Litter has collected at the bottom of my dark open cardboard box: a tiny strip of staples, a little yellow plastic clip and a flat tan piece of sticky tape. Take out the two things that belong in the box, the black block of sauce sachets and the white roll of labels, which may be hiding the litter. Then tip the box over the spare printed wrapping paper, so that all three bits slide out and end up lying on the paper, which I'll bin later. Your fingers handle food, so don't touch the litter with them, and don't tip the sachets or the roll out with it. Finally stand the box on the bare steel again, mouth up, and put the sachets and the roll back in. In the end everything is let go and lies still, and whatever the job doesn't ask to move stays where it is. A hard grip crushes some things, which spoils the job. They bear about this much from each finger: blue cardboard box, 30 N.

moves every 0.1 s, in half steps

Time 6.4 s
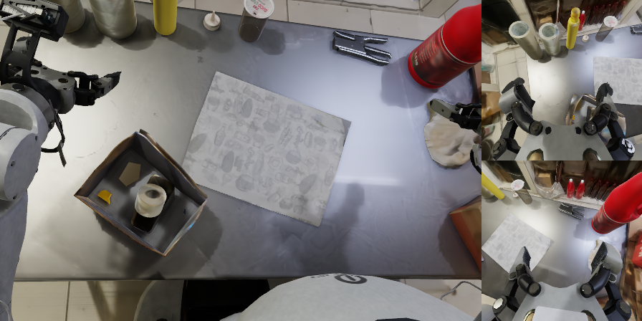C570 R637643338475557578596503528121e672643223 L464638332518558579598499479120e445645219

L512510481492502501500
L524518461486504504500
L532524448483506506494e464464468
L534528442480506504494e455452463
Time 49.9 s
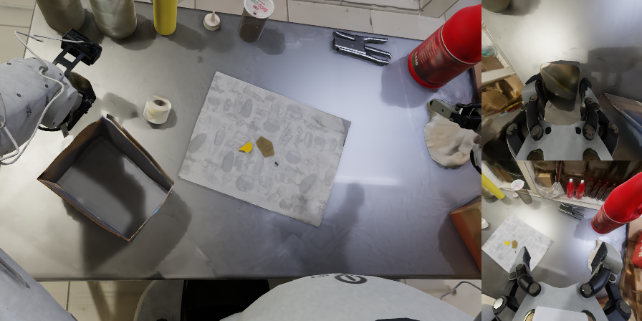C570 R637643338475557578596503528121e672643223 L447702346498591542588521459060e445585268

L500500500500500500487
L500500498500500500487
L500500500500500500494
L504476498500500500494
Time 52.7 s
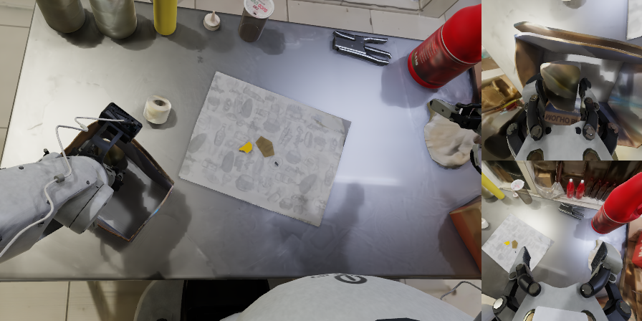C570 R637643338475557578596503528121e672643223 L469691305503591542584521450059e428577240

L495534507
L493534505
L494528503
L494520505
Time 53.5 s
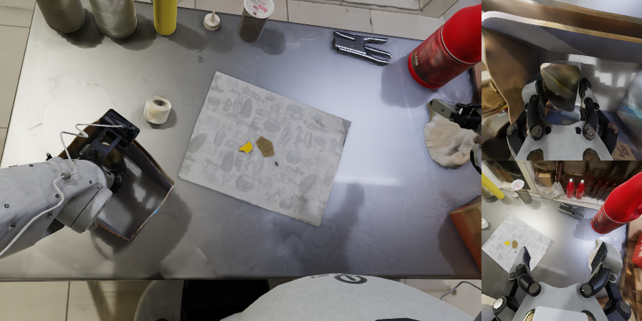C570 R637643338475557578596503528121e672643223 L468700306503591542584521450059e430580246

L496512504
L498508504
L498502504502500500514
L500498504502500500511
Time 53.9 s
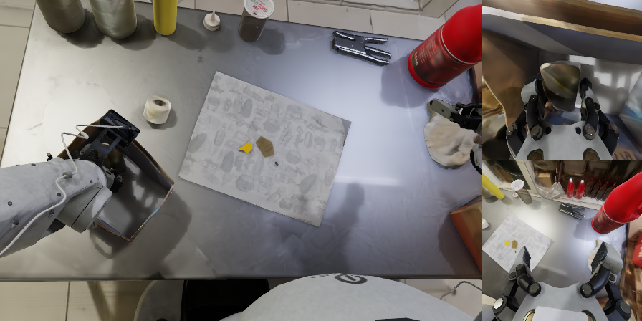C570 R637643338475557578596503528121e672643223 L468701306503591542584521450066e430581247

L498498502500500500507
hold
hold
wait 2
L504478498
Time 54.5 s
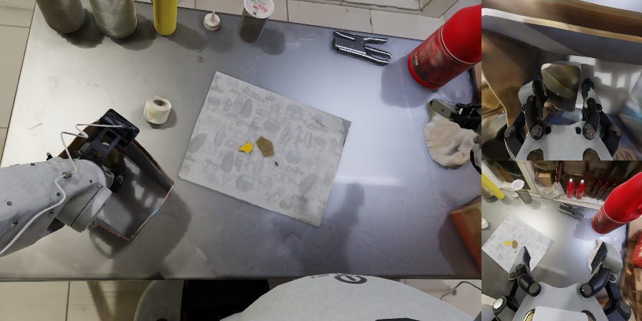C570 R637643338475557578596503528121e672643223 L467701306502591542584521450070e430580246

L507456495
L517426494
L519406494
L532404514498496496500
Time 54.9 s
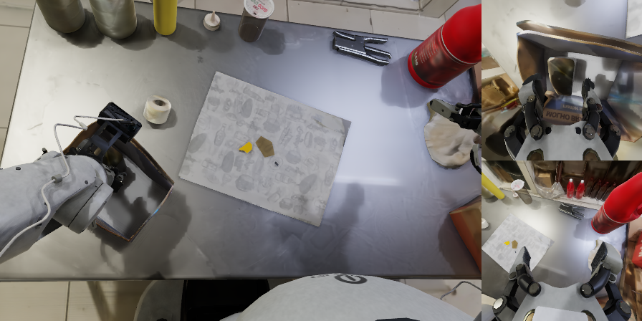C570 R637643338475557578596503528121e672643223 L470687304502592540585520451070e428576238

L538412534495494493500
L541442556495496494500e520476538
L538470566496496496500
L535490562494496497500
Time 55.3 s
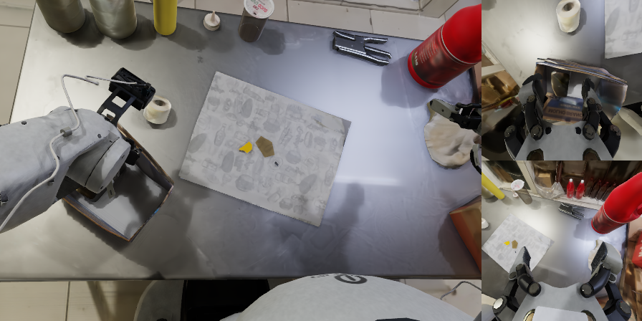C570 R637643338475557578596503528121e672643223 L477677314504593536588514454070e432571244

L535496562494496497505
L536498566496496496505
L536500564496498496500
L535506562496498496500
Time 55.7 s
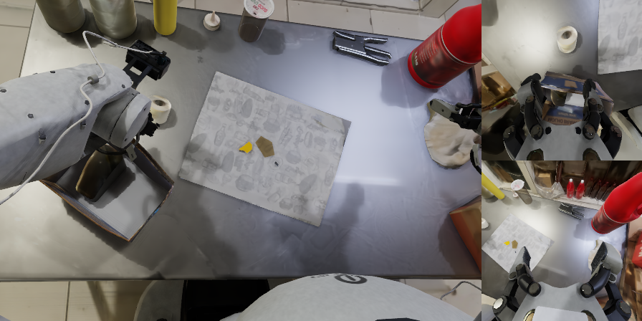C570 R637643338475557578596503528121e672643223 L484677326506595532589509456074e440570257

L533508561494496497500
L532510555494496497500
L523506540
L517514528498498498500
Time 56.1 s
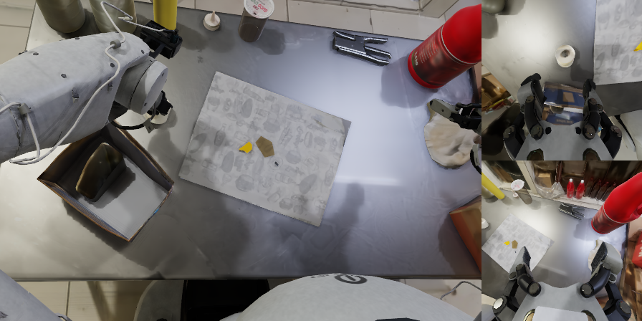C570 R637643338475557578596503528121e672643223 L489678336507595529591506458074e447572266

L515518522496496496500
L514518520494496497500
L512514519
L510512517498498498500
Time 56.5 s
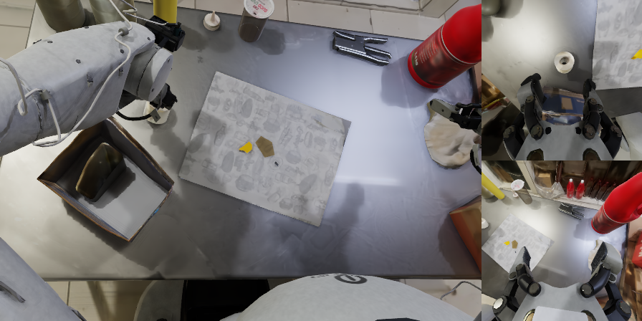C570 R637643338475557578596503528121e672643223 L491681340508596526592503461074e450574270

L509510511
L509508509498500498500
L509508509498500498500
L507508509498498498500
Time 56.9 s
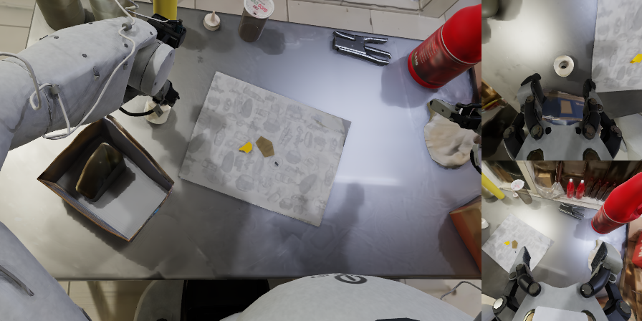C570 R637643338475557578596503528121e672643223 L492683342509596525592502462074e452576272

L509508509
L509506505
L506502501
hold
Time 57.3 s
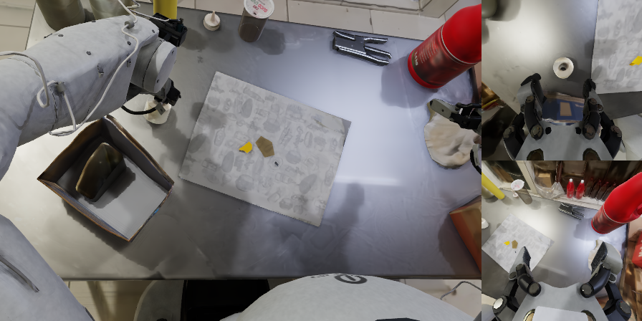C570 R637643338475557578596503528121e672643223 L493683343509597525592501462074e453577273

hold
hold
hold
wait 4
L502522498498500498500
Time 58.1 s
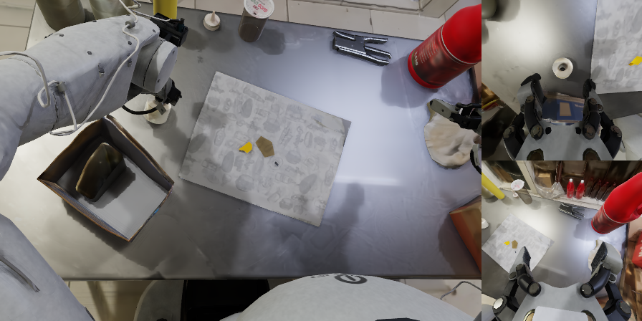C570 R637643338475557578596503528121e672643223 L494684343509597525592501462074e453577274

L502542498
L500562496
L500564498
L498560496
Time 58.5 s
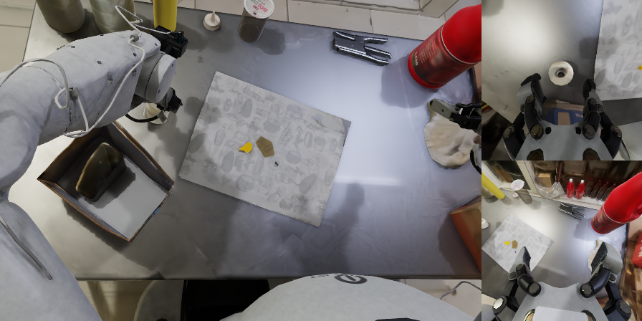C570 R637643338475557578596503528121e672643223 L494695343510597524592500462074e455583276

L496534498
L496526498e517502512
L498526502e522502514
L494528501
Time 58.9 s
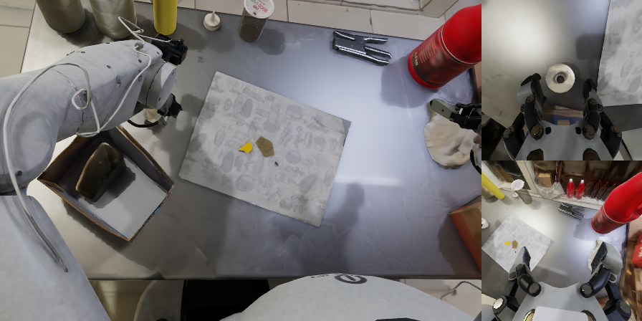C570 R637643338475557578596503528121e672643223 L494700343510597524592500462074e458585278

L494524501
L496522498
L498518498
L498516498e519496510
